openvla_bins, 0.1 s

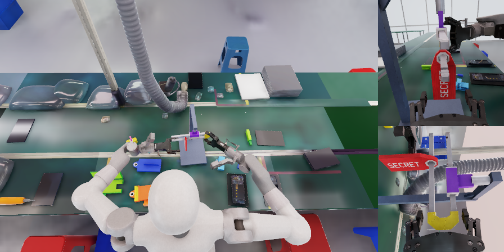R 103 62 1130, -79 -51 34, 1 -56 -83, 70. L -69 113 1186, 99 -10 8, 13 83 -54, 69. Camera 1244, 2 -55 -84

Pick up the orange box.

128 128 128 128 128 128 255 127 128 128 128 128 128 255
